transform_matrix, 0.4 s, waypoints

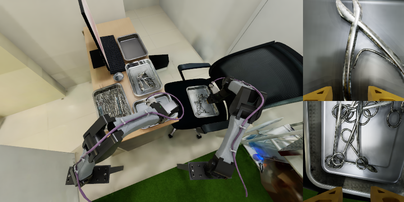R 442 -475 -92, 5 16 -99, 20 -97 -15, 21. L 314 -24 37, 46 19 -87, 36 -93 -1, 28. Camera 48 -9 736, 45 -2 -89, -3 -100 0
right matrix: 0.979 0.200 0.051 0.442 0.189 -0.968 0.163 -0.475 0.082 -0.150 -0.985 -0.092; gripper: 0.021
left matrix: 0.814 0.357 0.459 0.314 0.303 -0.934 0.189 -0.024 0.496 -0.014 -0.868 0.037; gripper: 0.028

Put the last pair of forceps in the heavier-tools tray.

right matrix: 0.970 0.230 0.079 0.437 0.199 -0.938 0.283 -0.454 0.139 -0.259 -0.956 -0.009; gripper: 0.022
left matrix: 0.817 0.349 0.459 0.319 0.298 -0.937 0.182 -0.021 0.493 -0.012 -0.870 0.021; gripper: 0.029
